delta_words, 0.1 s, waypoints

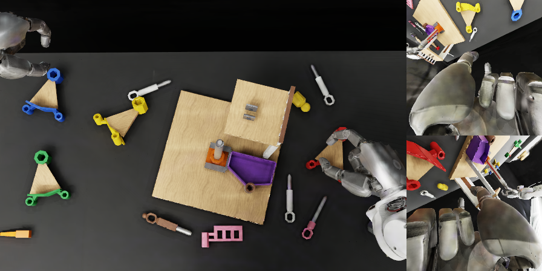R 252 902 151, -66 69 29, -44 -3 -90, 30, tips -50 -75 196, -46 -112 196, -26 -77 96, -8 -80 90, 10 -86 79. L -291 779 311, 26 96 3, -10 0 100, 30, tips -48 76 194, -46 114 194, -25 79 99, -6 81 93, 14 87 84. Camera 1030, 0 98 20, 100 0 0

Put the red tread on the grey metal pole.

R right 27 down 47 near 19 cw 6 tipright 1 open 2t500500500i500500500l500500500 L right 1 tipright 1 open 2t500500500i500499500m500500500
